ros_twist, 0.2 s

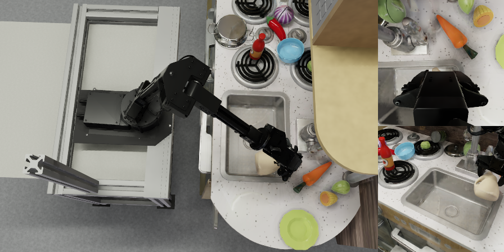R 372 -102 136, 27 13 -95, 0 -99 -14, 44. Camera 142 -277 1019, -2 27 -96, 100 8 0

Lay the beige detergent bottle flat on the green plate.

twist: {linear: {x: 0.073, y: -0.220, z: 0.052}, angular: {x: -0.03, y: -0.06, z: -0.58}}
gripper: {position: 0.038}
